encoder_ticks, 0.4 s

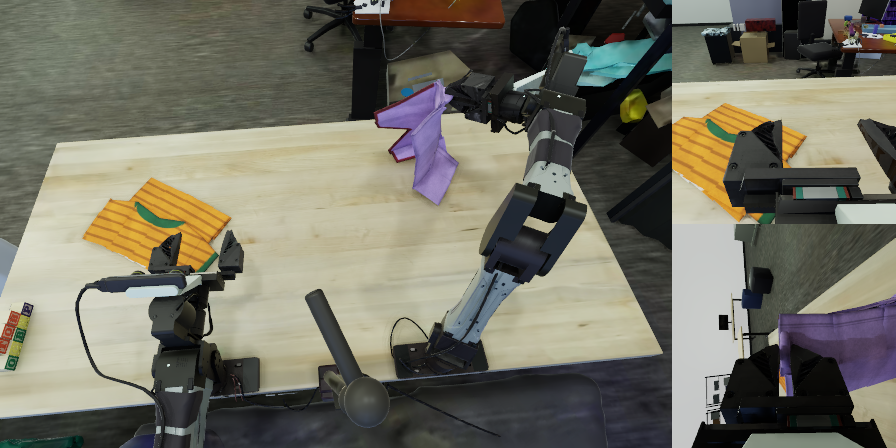R joints -28 110 107 -41 -64 37, 497 -313 291, 70 65 -31, -9 -35 -93, 12. L joints -1 1 1 -2 1 2, 264 243 166, 100 -2 -4, -2 -100 -2, 93. Camera -112 -20 851, 48 -3 -87, -8 -100 -1
1724,3303,3261,1581,1317,2468,12,2039,2059,2055,2023,2059,2066,93

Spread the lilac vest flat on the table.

1740,3140,3073,1582,1320,2384,0,2039,2059,2055,2023,2059,2066,93
